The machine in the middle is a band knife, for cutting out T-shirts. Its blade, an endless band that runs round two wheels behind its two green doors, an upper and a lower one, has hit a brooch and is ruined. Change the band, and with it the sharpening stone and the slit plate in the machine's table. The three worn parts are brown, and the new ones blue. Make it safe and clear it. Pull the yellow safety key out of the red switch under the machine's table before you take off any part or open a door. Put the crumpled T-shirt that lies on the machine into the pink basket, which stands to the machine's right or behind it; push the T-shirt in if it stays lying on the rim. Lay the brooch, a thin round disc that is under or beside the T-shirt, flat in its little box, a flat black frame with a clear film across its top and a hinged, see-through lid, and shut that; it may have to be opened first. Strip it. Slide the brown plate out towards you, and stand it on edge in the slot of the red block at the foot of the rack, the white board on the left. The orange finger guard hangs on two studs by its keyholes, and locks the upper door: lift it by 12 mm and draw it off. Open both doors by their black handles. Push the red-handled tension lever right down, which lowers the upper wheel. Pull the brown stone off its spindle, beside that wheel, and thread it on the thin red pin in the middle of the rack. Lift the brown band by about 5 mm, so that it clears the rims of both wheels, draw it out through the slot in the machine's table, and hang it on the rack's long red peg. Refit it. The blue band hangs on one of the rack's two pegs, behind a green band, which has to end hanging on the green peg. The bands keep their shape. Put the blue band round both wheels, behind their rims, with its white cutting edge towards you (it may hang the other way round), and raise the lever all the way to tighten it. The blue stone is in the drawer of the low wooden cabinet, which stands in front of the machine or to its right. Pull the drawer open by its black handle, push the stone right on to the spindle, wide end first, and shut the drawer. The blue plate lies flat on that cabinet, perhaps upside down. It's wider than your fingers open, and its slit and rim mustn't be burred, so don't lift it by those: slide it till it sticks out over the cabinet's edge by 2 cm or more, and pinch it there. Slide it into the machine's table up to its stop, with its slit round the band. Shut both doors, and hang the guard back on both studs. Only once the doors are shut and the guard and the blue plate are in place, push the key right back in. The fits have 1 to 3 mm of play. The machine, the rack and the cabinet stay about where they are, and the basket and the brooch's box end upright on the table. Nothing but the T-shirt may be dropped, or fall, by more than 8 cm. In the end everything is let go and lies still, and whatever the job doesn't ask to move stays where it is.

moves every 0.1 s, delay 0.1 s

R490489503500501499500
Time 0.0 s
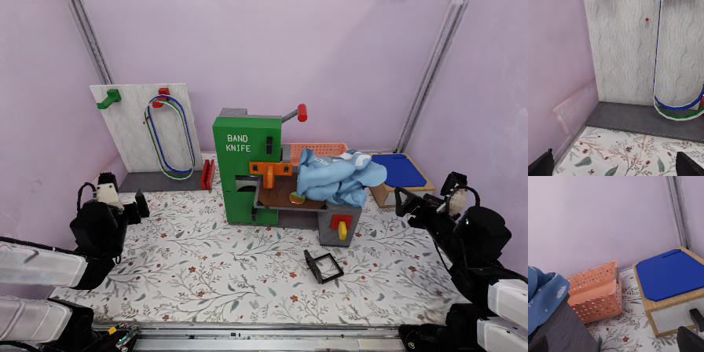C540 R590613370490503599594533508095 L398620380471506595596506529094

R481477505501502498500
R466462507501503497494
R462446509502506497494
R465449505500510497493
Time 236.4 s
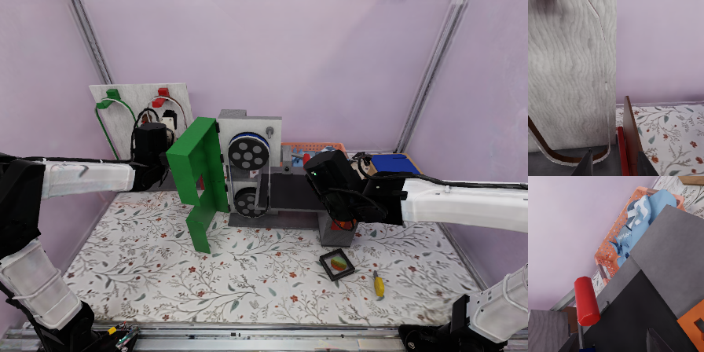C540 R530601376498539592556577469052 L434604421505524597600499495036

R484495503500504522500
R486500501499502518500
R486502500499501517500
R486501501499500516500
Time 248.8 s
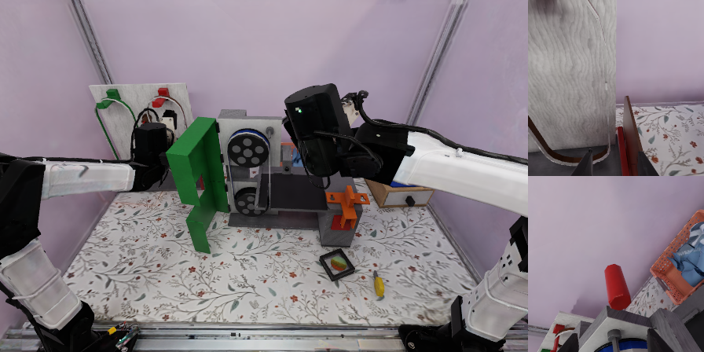C540 R516563376497519598557581486050 L434604421505524597600499495036

R498502500
R497500500
R497499500
R497499500
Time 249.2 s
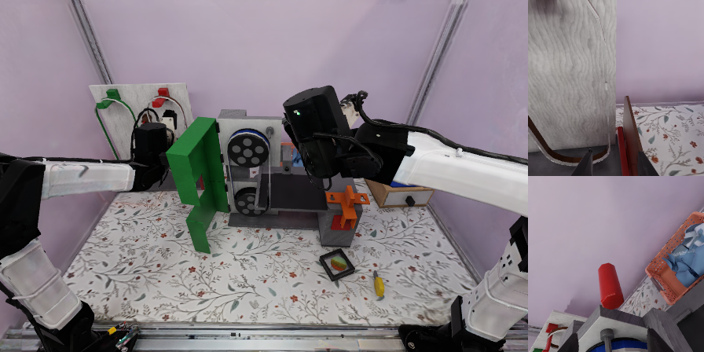C540 R516564376498520598559579485050 L434604421505524597600499495036

R497499500
R497499501
R497499500
R497499500
R497499501
R497499501
R506508497497502498495 L498507500500505500500
R516517493494505495495 L496513499499510501500
R526526498492506491493 L495518498499514501500
R534532503491506488500 L494520497499517502500
R541536510492505486500 L497517497500519502500
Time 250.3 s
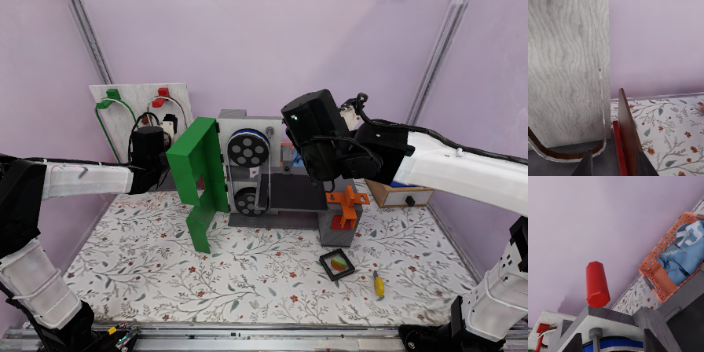C540 R518568376500525597561577480044 L433608420512527596599499488036

R536528508493504488500 L501510498501516502500
R532525509494501490500 L504510495501517502500
R528521511494499490500 L504513493501518502500
R531529514493497488500 L502518490500519502500
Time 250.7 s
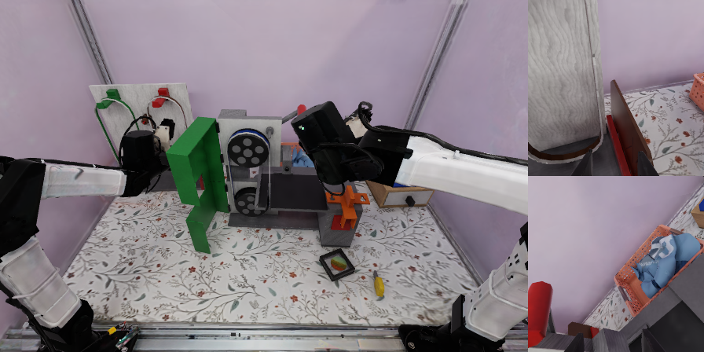C540 R528578380508531595568568472042 L433612419525528593597499474036

R525521512494498491500 L500515492501515502500
R523521512495497492500 L502514490501516502494
R522520511495495493500 L504515488502517502494
R529527514494495491500 L503518485501519502500
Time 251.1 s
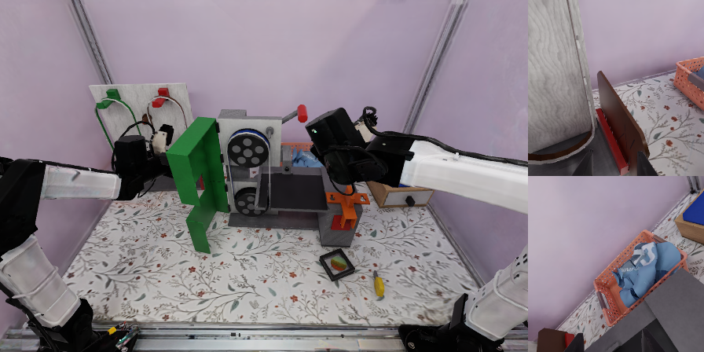C540 R536585385511536593573561468042 L433615417536528589593499463035

R525519511495496493500 L500516489501515502500
R523517511496495493500 L501515487501516502500
R521518510496494493500 L503516485501518501500
R528524511495493492500 L503521481500520501500
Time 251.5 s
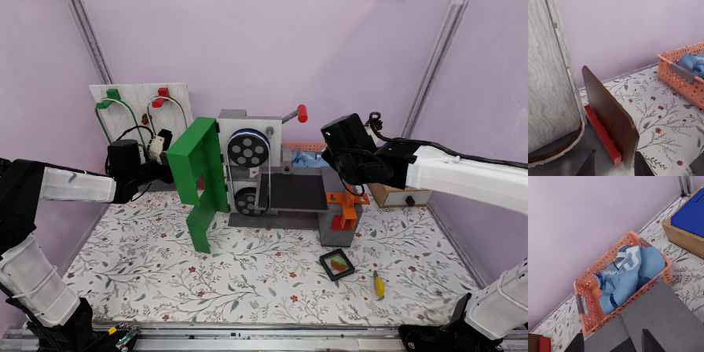C540 R545594389512542590578552466042 L434617413549528583586500449031

R524518510497495494500 L502519484500516501500
R523518509497494494500 L503520483500516501495
R521517508498492494500 L505521480500518501495
R528522509497492493500 L504524477499520501500
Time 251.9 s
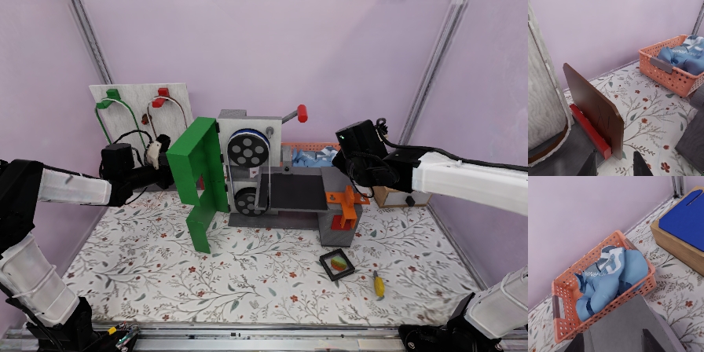C540 R553602393513546588582545465042 L434619408560527575578501437028

R524516507498494494500 L502522482499516501500
R523514506498493494500 L503524480498516501495
R522515505499491494500 L505526477497517500495
R529520505498490493500 L506529473496519500500
